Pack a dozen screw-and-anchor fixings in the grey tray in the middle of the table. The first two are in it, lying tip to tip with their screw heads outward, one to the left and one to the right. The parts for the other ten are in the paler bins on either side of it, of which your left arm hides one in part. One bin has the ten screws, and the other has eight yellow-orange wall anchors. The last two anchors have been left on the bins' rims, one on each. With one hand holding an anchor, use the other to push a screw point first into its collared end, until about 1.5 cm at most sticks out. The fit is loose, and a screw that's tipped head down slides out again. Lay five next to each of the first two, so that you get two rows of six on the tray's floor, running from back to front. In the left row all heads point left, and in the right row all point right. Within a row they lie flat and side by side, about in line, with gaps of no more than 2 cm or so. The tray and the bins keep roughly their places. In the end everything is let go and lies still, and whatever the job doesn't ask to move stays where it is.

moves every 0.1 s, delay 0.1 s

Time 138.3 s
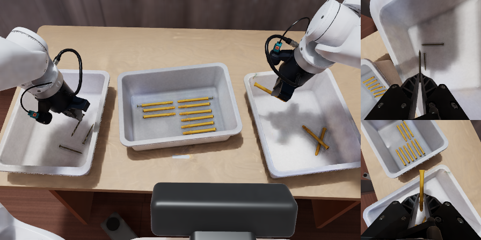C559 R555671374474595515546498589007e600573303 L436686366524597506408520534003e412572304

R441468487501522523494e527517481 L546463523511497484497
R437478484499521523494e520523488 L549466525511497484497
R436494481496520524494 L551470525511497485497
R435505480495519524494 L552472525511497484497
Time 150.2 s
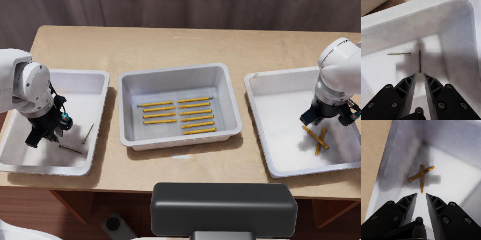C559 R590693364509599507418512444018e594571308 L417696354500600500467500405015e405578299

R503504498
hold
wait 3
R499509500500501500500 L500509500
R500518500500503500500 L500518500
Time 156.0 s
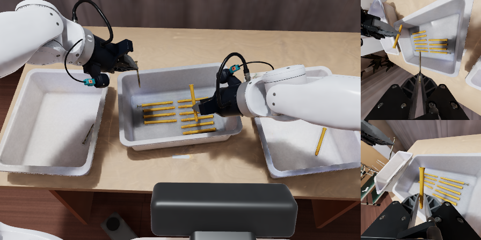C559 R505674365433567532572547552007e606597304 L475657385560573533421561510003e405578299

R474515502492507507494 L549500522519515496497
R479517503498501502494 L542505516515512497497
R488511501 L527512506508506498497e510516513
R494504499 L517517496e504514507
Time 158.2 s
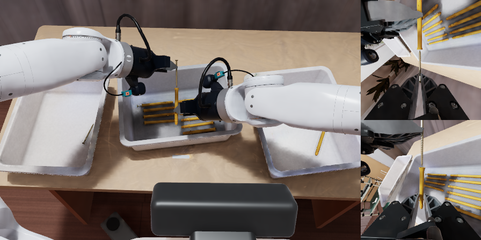C559 R495680366430564532571558540007e600603309 L497663389571558539430558542003e411586308

L500503498
L500503497
L500502498
hold
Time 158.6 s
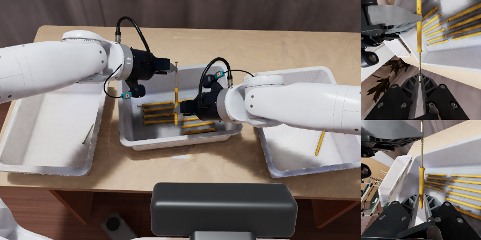C559 R495680366430564532571558540007e600603309 L497663388571558539430558542003e411586307

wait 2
L500502498
L500503496
L500505493
L500505492
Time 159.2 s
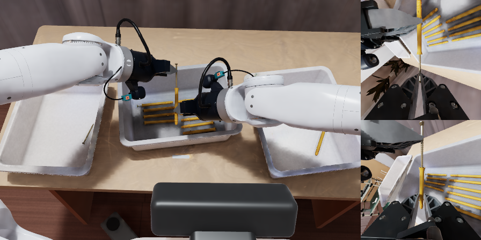C559 R495680366430564532571558540007e600603309 L497664387571558539430558542003e410586307

L500506491
L500507490
L500508489
L500508489
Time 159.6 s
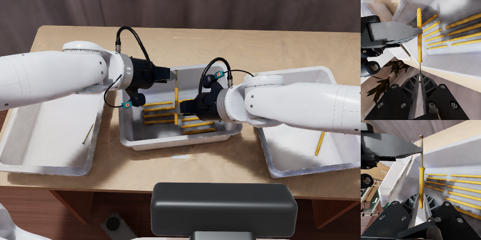C559 R495680366430564532571558540007e600603309 L496667384571558539430558542003e409587306

L500507491
L500506492
L500505493
L500504494
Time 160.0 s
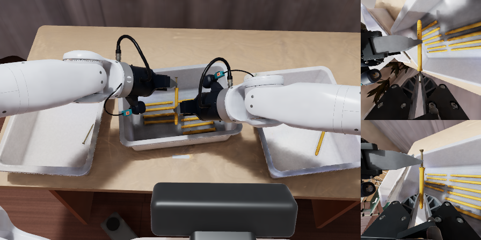C559 R495680366430564532571558540007e600603309 L496669380571558539430558542003e408588305

L500502497500500500514
L500501499500500500514
L500500500500500500510
hold
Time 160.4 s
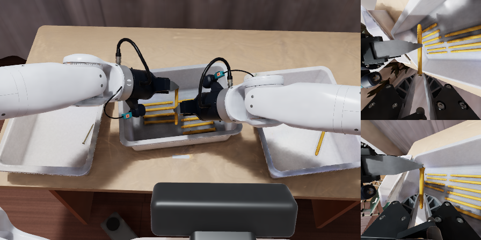C559 R495680366430564532571558540007e600603309 L496670379571558539430558542015e407588304

hold
hold
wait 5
L493494495
L485488491
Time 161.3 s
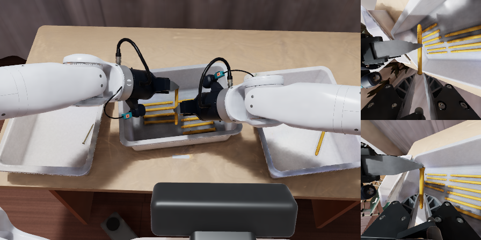C559 R495680366430564532571558540007e600603309 L496670379571558539430558542016e407588303

L477482490493495498500
L473479490486491496500
R498503500502496494494 L471482492479484495500
R497506501504493489494 L470488494474479494500
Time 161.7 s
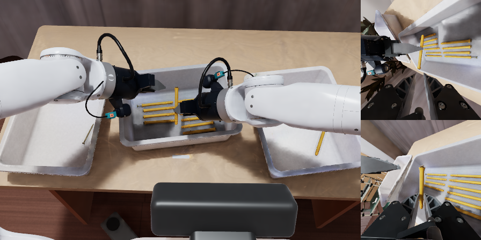C559 R495680366430564532571558540007e600603309 L488665374570561536429563530016e401586297

R494508503507487483494 L472492493473478494500
R494512503508482478494 L470495494472477495500
R491513504509476475494 L469498494473476496500
R490515504508473473494 L468500495474474496500e494501490
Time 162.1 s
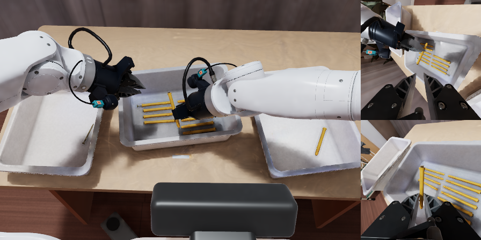C559 R495686366445580524573532560007e590598315 L474662370563572529434569471016e397583290

R489515505506471473494 L469502494475473497500e495502491
R489515505505470474494 L470503495475473497500
R489515505502469475494 L471505495476473498500
R489516504499468475494 L469508495476472499500
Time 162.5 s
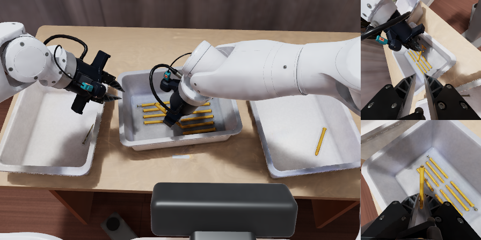C559 R492693367471595511547504588007e567593323 L462664367555580523458550424016e396583287

R489516506498468477494 L471511494477471500500
R488516505496468478494 L472513495478470501500
R489517504495472482494 L474515494478470501500
R488517501494476485494 L474517494478470501500
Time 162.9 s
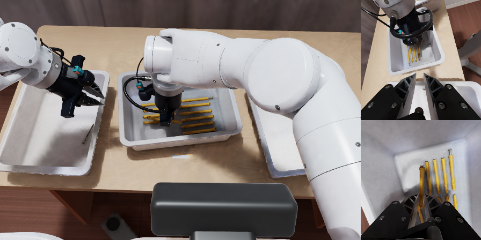C559 R491699369501600497504503600007e537597322 L450669364546587516498519402016e396583287

R491519500497487491494 L476520494479469503500e502507506
R492522498499494497494e473556472 L477522495480468504500e502509508
R494518495 L483524495482468503500
R497511495 L482526496482468505500
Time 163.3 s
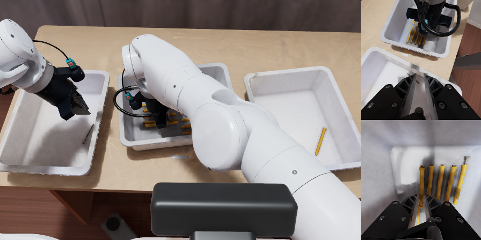C559 R489706370512599495487507599007e521617312 L440677362537593507544489411016e397585290

R498503499499500499514 L485527496483468506500
R499501500499500499507 L488528498484468507500
L492526497486472506500
L494524499488475506500
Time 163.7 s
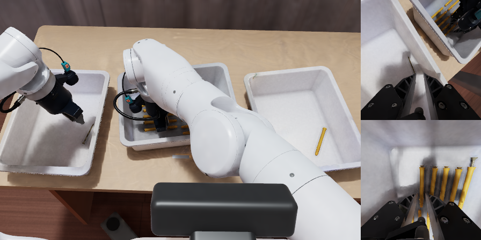C559 R488708369511599494487507599015e520619311 L433688360526596499581477446016e399589295

L497518499492481504500
L499514499494487503500e510498513
L499507500497493502500e508493510
L496501502
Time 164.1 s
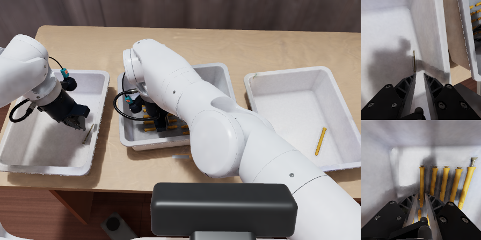C559 R488708369511599494487507599013e520619311 L432695359522597494593477472016e402592299

L500499502
L500499502
L500499501
R500500500500500500500
R500489500
R501479500
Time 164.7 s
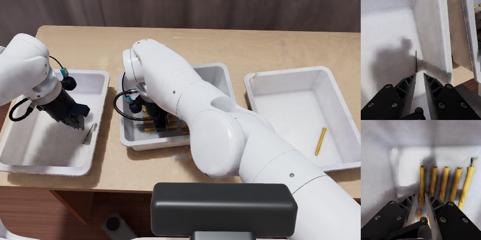C559 R488707369512599494487508599013e521617312 L432695360521598494593478472016e403591300

R512466501503510500500
R527455501504519499500e546424531
R548453500504527497500e560434523
R556459499504531498500
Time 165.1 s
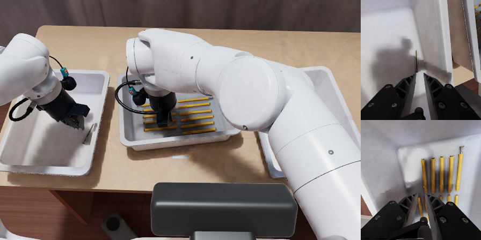C559 R494696367512599495506505600013e533597320 L432695360521598494594478472016e403591300

R563470497504533498500
R565476495504534499500
R570482495504534497500
R574484496505535496500e537460487
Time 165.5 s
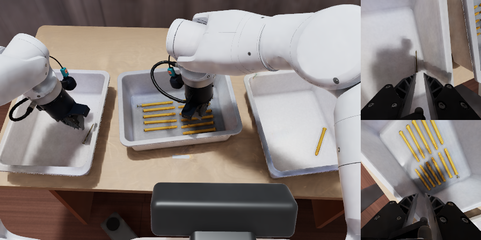C559 R516686365512599494550499587013e554579322 L432695360521598494594478472016e403591300

R575488495505535496504e532464485
R574490495505534496500
R570494494504534496500
R567497494505533497500
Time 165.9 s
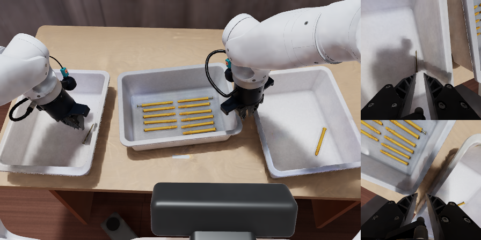C559 R545683362514599494586491551017e567567317 L432695360521598494594478472016e403591300

R566500494505533497500
R566503493504533497500
R566508493504533497500
R564512493505533498500
